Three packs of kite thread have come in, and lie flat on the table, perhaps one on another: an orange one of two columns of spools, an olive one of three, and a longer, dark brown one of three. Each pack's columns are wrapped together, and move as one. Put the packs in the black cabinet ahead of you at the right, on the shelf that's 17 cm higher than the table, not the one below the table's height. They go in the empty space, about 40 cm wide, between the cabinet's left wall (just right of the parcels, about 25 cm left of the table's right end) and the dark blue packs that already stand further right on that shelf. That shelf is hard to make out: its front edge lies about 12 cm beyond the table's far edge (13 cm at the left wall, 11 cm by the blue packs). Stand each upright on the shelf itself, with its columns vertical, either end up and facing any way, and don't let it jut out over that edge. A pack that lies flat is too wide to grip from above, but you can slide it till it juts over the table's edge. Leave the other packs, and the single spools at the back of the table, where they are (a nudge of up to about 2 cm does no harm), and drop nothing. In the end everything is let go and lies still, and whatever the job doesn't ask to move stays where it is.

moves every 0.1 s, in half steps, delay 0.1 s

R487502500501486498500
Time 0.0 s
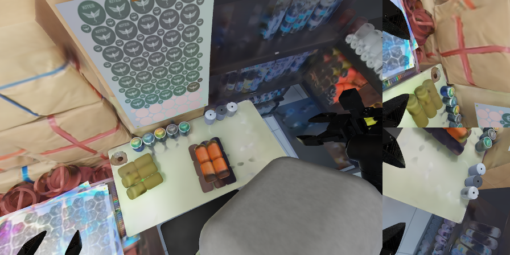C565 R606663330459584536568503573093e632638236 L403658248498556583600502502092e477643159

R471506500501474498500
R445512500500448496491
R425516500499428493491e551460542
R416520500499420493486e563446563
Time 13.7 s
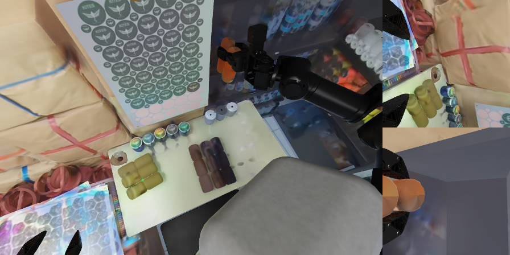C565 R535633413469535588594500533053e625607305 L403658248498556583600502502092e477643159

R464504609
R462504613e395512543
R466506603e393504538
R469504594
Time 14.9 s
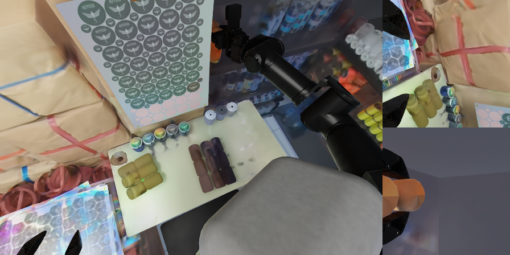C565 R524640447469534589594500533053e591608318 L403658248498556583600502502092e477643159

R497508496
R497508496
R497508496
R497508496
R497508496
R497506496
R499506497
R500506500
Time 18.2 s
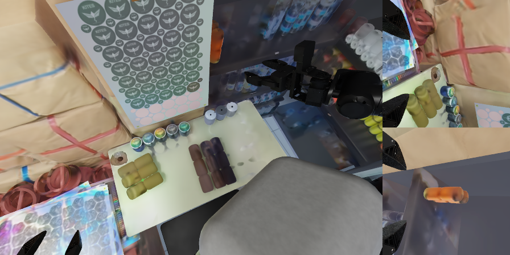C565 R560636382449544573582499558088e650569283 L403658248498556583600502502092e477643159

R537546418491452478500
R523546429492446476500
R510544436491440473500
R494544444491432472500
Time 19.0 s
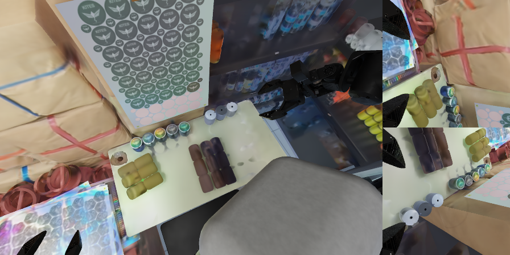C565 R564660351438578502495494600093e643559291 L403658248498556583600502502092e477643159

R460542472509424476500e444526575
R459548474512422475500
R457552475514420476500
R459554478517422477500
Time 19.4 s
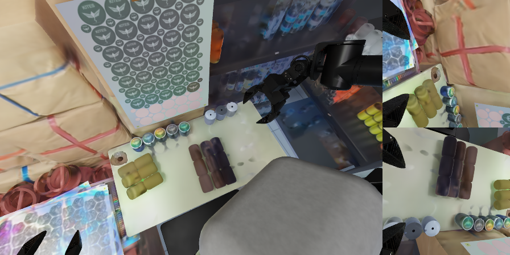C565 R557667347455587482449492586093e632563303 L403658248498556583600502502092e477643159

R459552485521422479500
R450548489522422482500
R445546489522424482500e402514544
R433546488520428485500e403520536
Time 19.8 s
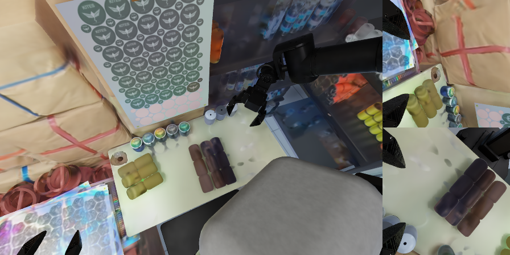C565 R549680344486597479408495538093e608562317 L403658248498556583600502502092e477643159

R421544484518432491500
R407546482516438494500
R401546479515442496500
R391544477512448497500
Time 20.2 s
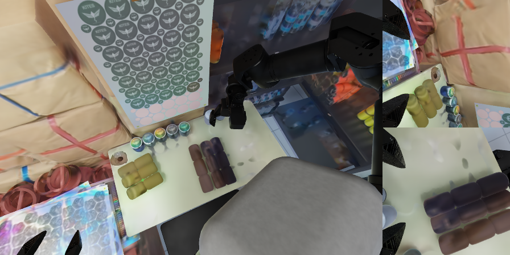C565 R533690341499599488400499494093e587567322 L403658248498556583600502502092e477643159

R385544476509454500500
R407532480505468503500
R434522486504480502500e457542497
R467508495502490501500e487528500
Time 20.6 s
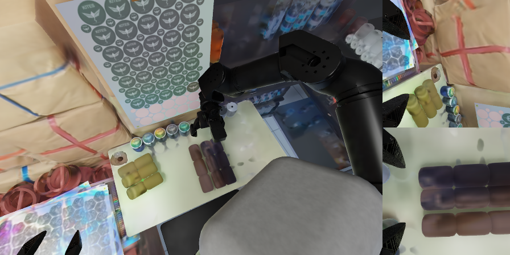C565 R516697339503600494404501471093e571574322 L403658248498556583600502502092e477643159

R481500493
R494496499
R496494500
R495494497
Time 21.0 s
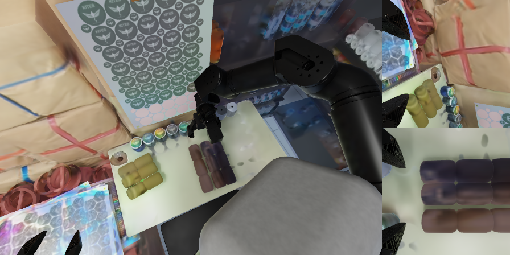C565 R514698338502600493405500470093e570576322 L403658248498556583600502502092e477643159

R495494497
R496496498
hold
hold
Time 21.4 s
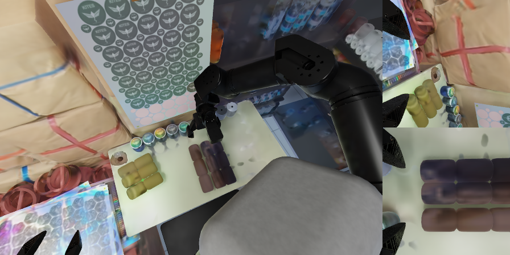C565 R514697338502600493405500469093e569577322 L403658248498556583600502502092e477643159

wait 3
R500518500
R500538500
R502564496
R503580495
R506564487e502562496
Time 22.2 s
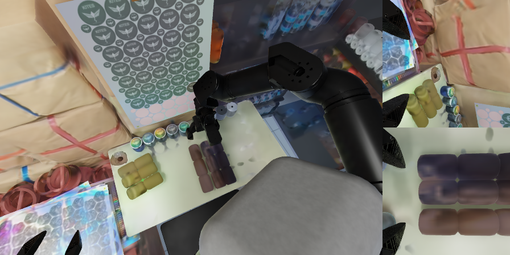C565 R513705338501600494405499469093e568582322 L403658248498556583600502502092e477643159

R509542482496500498500e513548500
R506518474494502499500
R508506470
R509502467496500498500
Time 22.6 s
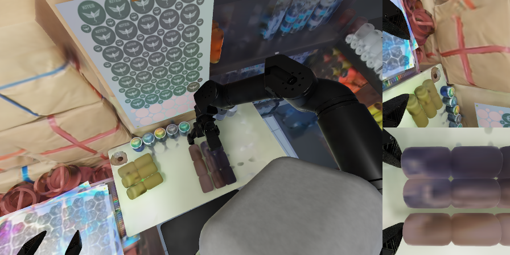C565 R515712334503600492405500469093e569589321 L403658248498556583600502502092e477643159

R511502463492500498500
R520502458492508498500e533508505
R530502455492514498500e550506506
R539502432489520499500
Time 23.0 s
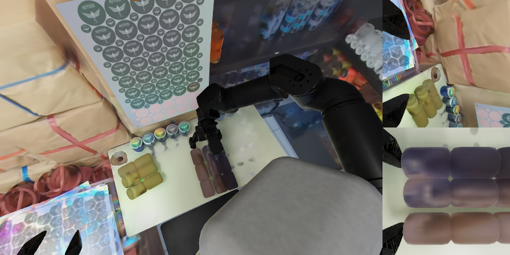C565 R519712327503599488403500474093e575589322 L403658248498556583600502502092e477643159

R546502422490526497500
R535500422492516498500
R521500428496504500500
R511500445
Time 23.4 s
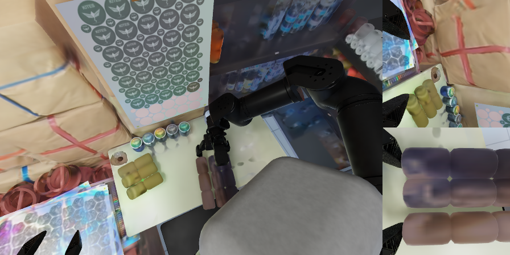C565 R525712313502599484401500486093e584588323 L403658248498556583600502502092e477643159

R510502456
R503492488
R499480511
R501438521
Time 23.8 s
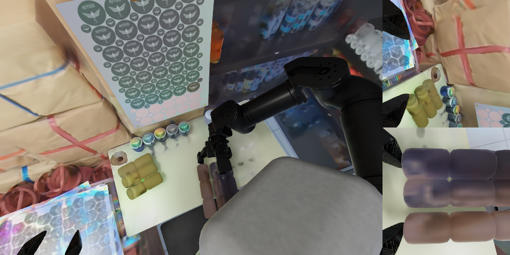C565 R526711309502598483401499485093e587586323 L403658248498556583600502502092e477643159

R503402517501504503500
R532408498503508526500e628450482
R567436481505512545500
R608464459505516555500
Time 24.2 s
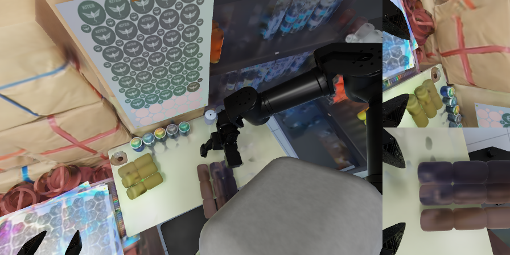C565 R530696311490598485401488488093e604579318 L403658248498556583600502502092e477643159

R614472450505518564500
R615480449502520561500
R571488467502516538500
R570488474503518544500
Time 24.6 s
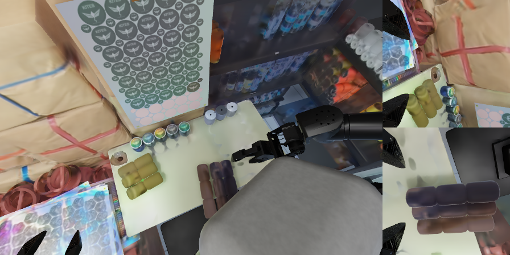C565 R551691303451587492413450496093e648585286 L403658248498556583600502502092e477643159

R574484460507516559500
R597504449505524560500
R568510437504522557500
R550522428504520553500
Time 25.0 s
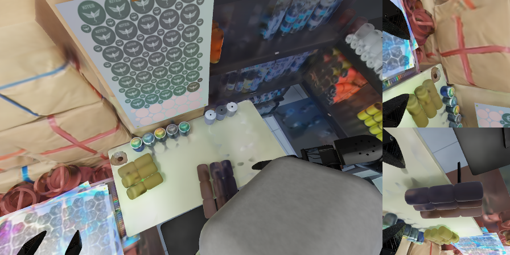C565 R565688294420559502440420499093e658596248 L403658248498556583600502502092e477643159

R517536408501516549500
R497546399500514547500
R474552388500512547500
R462558384501514545500
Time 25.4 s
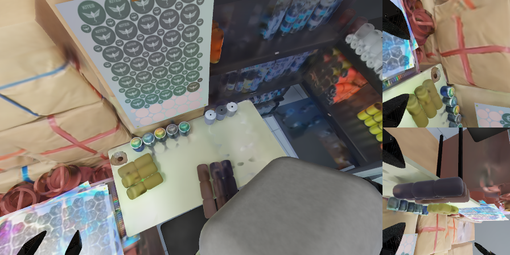C565 R568694276405527513473404501093e653606230 L403658248498556583600502502092e477643159

R450558401501512540500
R446556419500510533500
R451544463502506519500
R456534490499502506500
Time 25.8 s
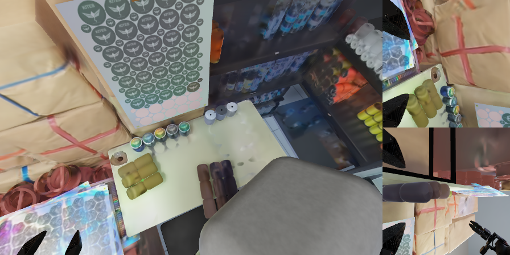C565 R559705258402502520498400500093e642622222 L403658248498556583600502502092e477643159

R477514507
R492504503
hold
hold
